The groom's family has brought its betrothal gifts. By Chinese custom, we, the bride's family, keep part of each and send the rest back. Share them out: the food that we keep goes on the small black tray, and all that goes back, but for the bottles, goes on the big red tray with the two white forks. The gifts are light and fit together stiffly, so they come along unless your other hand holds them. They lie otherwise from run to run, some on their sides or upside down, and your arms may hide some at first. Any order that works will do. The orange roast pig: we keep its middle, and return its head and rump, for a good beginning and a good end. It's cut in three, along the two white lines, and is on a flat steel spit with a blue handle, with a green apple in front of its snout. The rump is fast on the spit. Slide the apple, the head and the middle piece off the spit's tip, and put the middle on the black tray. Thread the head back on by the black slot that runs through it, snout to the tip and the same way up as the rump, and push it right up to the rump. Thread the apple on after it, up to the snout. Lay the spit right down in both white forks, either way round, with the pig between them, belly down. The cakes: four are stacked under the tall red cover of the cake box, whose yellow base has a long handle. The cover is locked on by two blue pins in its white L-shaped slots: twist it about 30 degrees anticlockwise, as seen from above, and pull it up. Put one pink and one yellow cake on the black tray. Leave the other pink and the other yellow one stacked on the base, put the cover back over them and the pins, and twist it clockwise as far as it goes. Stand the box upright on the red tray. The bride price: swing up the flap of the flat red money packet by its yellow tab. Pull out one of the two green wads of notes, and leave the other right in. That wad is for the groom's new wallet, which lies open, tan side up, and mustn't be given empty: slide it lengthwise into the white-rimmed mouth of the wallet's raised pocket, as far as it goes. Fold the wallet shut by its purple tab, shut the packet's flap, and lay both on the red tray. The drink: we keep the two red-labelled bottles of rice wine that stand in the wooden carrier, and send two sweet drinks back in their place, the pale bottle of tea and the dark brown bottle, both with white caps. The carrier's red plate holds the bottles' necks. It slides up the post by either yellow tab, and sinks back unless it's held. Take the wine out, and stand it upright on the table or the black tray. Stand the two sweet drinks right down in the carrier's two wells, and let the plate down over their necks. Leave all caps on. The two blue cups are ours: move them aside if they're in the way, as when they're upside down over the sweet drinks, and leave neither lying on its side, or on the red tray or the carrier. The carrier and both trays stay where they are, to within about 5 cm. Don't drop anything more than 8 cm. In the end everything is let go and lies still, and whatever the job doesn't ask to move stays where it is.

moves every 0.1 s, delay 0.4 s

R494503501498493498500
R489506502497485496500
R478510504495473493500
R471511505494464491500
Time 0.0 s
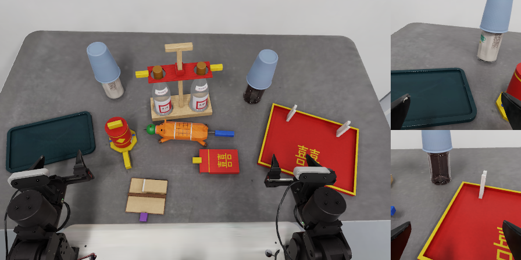C562 R568661314498530595600502502092 L413660311486525596599494516093

R466509505494458490500
R466505506497456489500
R467507506497456489500
R469511504496457489500
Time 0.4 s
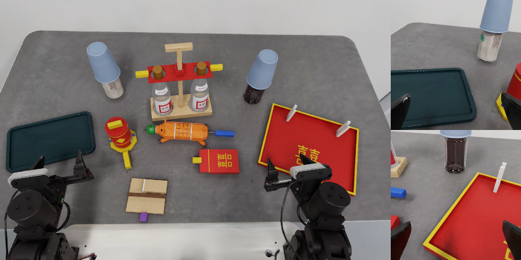C562 R562668314475542587596498528092 L413660311486525596599494516093

R469513502494458489500
R469516499492458490500
R470517498492458490500
R471517496491459491500
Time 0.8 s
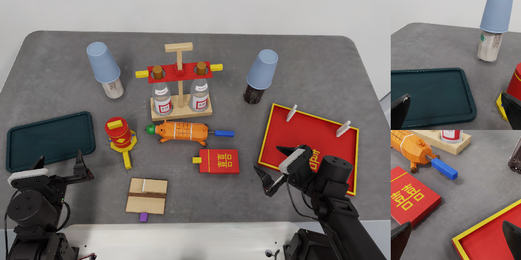C562 R551672316441554560567493574092 L413660311486525596599494516093

R475515495492467493500
R479514495493476494500
R486510495495487497500
R491507496497495499500
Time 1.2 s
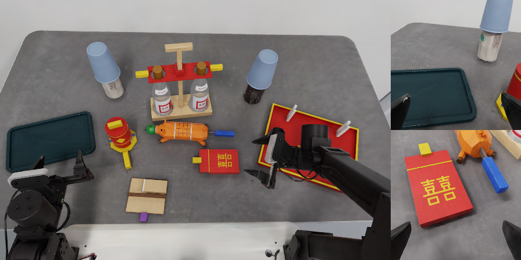C562 R540677318428567518520495598092 L413660311486525596599494516093

R496503496
R498502497
R500502496497501500500
R500502496497501500500
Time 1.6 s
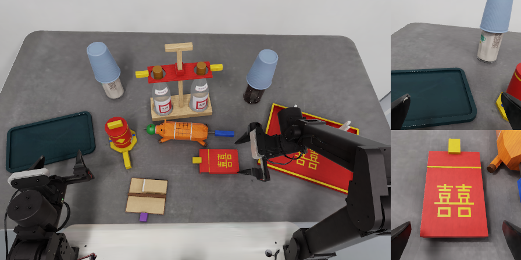C562 R534681318430571500498498600092 L413660311486525596599494516093

R500502495496501501500
R499501496497500501500
R499501496497500501500
R499500497
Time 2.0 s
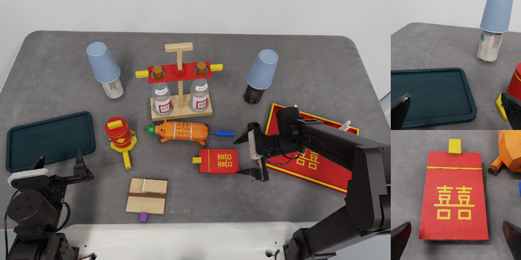C562 R533681318430571501498497600092 L413660311486525596599494516093

hold
hold
hold
hold
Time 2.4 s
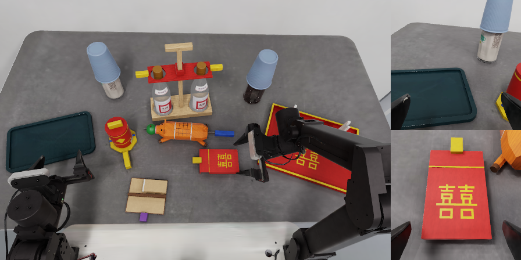C562 R533681317430571499498499600092 L413660311486525596599494516093

hold
R495506501
R490512501
R486515502
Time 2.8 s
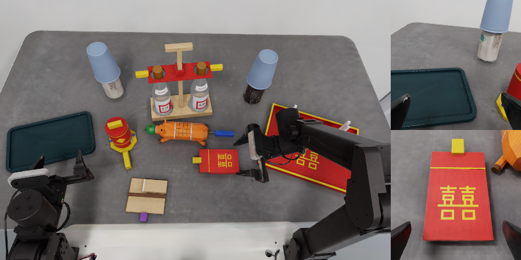C562 R533681317430571499498500600092 L413660311486525596599494516093

R486515503
R490511504
R494508503
R498504503502501499460
R499503501501501499460
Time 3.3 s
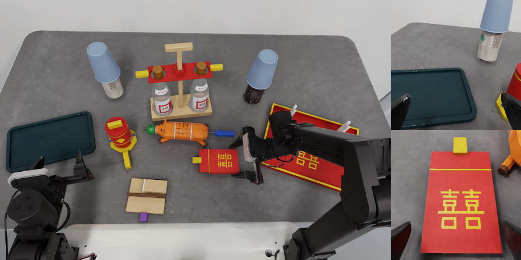C562 R529686317429570497498501600092 L413660311486525596599494516093

R500502502501501498460
R501502501501500498460
R501502501501500498460
R502502501501500498460
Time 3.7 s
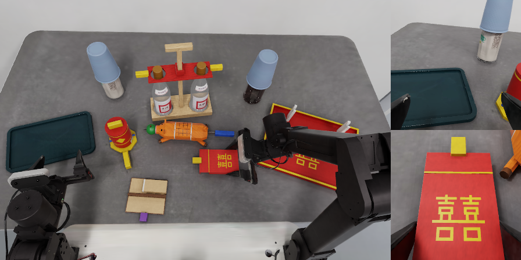C562 R527688317429570498499501600076 L413660311486525596599494516093

R502494498 L513497500500508501490
R502487494 L526494499500517501490
R501482482 L550496498499531502475
R498481472 L566496498500540503480
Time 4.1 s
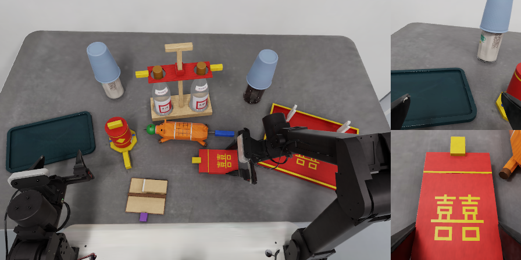C562 R527688317429570499499501600076 L413660311486525596599494516093

R498486475 L574496497502545503470
R498490483 L574494497504546503480
R499494493 L574496496505546502475
R498496498 L574498496506546502484
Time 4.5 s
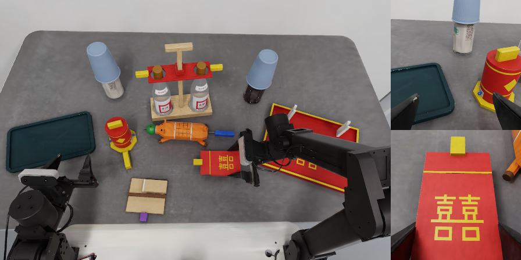C562 R528683311431572500499499600076 L428663311516530594599495485065

R498497500 L573495497508545501491
R498497500 L573491501509545500500
R498497501 L572494501508545499500
R498497501 L571502498506546500500
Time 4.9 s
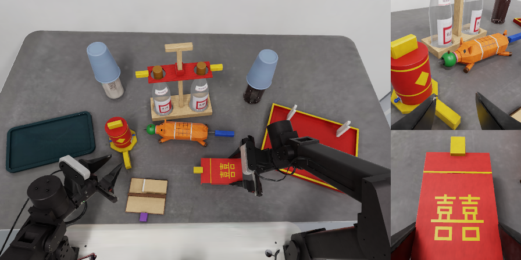C562 R528681307431572499499500600076 L454668308564536568574494433032

R498497501 L562508496504538500500
R498497501 L554511494503529500500
R498497500 L537511495502516500500
R499498500 L524509498502507499500
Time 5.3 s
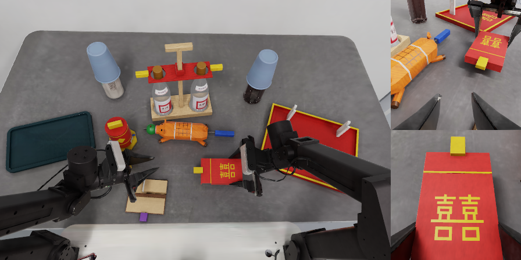C562 R528681307431572499499500600076 L481669308591535525527498404031

L511503502
L506498505
L504496505
L503497504
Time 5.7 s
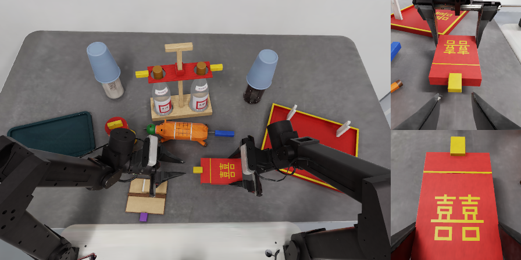C562 R528681307430572499499500600076 L495675306593535501502499400031

L503497504
L502498502
hold
hold
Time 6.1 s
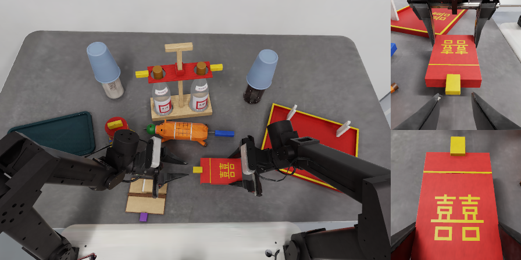C562 R527681307430571499499500600076 L496675306594535502502500400031

hold
L506504502500501499500
L511509502501502498500
L518510501
L523508500
L518504501
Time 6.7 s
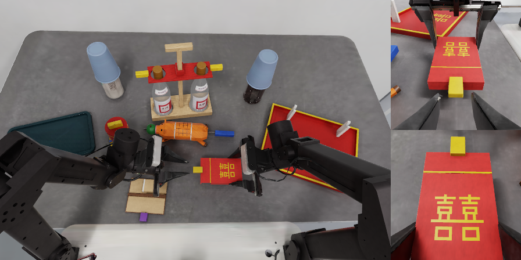C562 R528681307430571499499500600076 L497675307594534502502500400031

L511503501
L504501502500499499495
L501501501500500500495
L500500501500500500495
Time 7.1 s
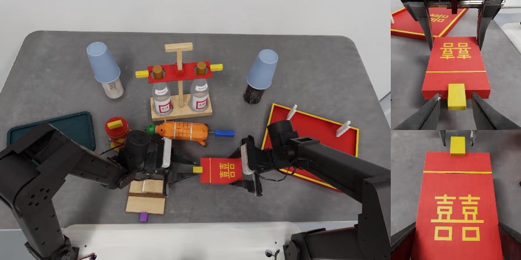C562 R528681307430571499499500600076 L505678307594533500499501400031

L499500500500500500495
L499500500500500500495
L499500500500500500495
L499500500500500500495
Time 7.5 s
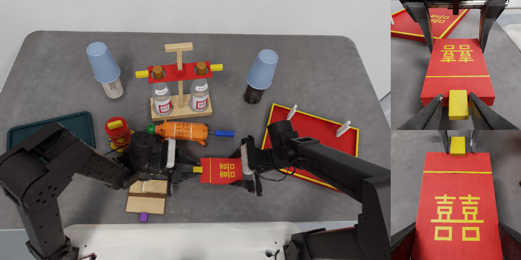C562 R528681307430571499499500600076 L506679308595532500500501400026

L499500499500500500495
L500500499500500500495
L500500500500500500495
L500500500500500500495
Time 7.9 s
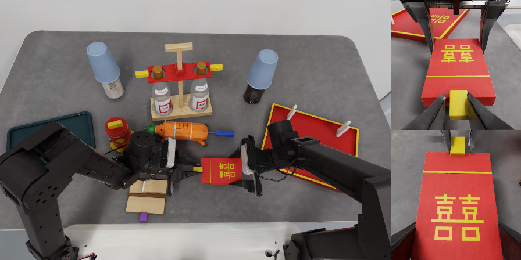C562 R528681307430571499499500600076 L506679308595532500500501400019

L500500500500500500495
L500495500500500505508
L501489500500500509500
L503487500500500512500
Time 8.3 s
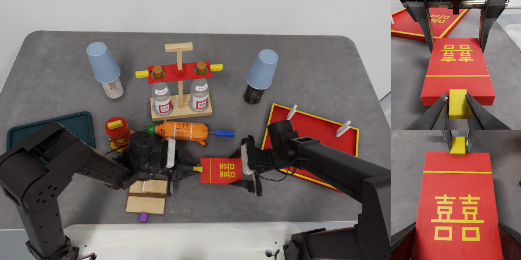C562 R528681307430571499499500600076 L506679307595532500500501400018

R501502501 L506486499501500512500
R502502501 L509484499501500511500
R502502501 L511482499501501510500
L515481498501502509500
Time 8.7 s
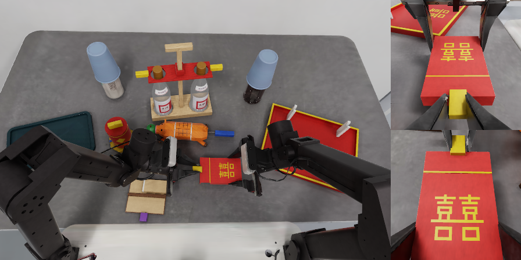C562 R527680307429570499499500600076 L505677307591542501501500400018

L517480498502503508500
L520480497502503507500
R498499499 L522480497501503506500
R497498499 L524482497501503506500
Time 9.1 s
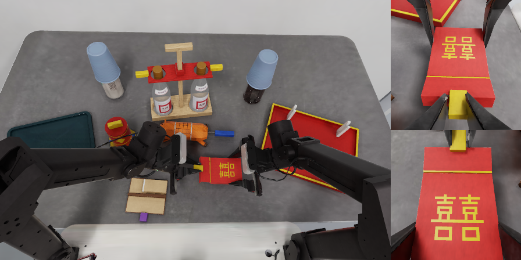C562 R528680307430571499499500600076 L506675308580560502503499400018

R497497500 L525485496501503507500
R497497499 L516493497500502505500
R498498499 L509496497
R498498500 L505497498499501499514
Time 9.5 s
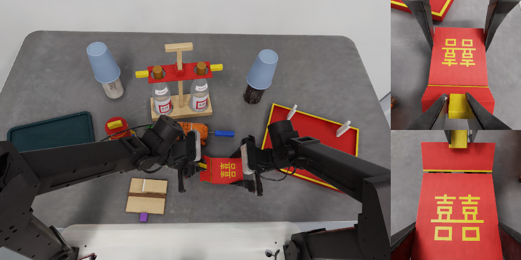C562 R528681308431573500500500600076 L511671308571570502502501400018

R498498500 L504497499499501498513
L503498499499501498508
R503502500 L502498499
R503502500 L491490499
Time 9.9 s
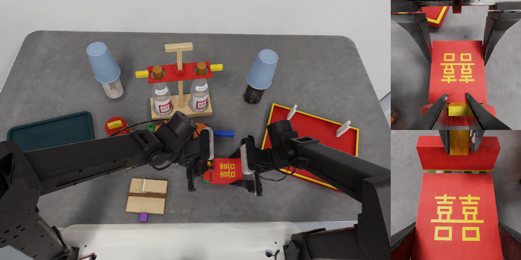C562 R527681307430571499499500600076 L514669307568574502500502400022

R503502500 L481482499
R503502500 L474494492500500486500
R502501500 L473514483499501474500
L482526486499502471506
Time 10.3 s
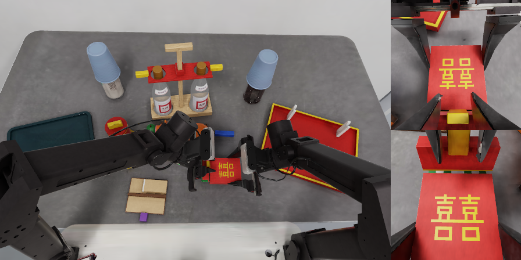C562 R527680307429570499499500600076 L514668307569573501500501400030

L496519496502502470506
L503510502504501479500
L502505502503500488500
L503498502503500494500
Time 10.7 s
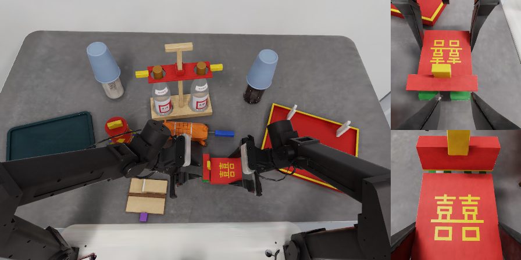C562 R527680307430571499499500600076 L503674302583556499501498400032

hold
hold
hold
L499501499
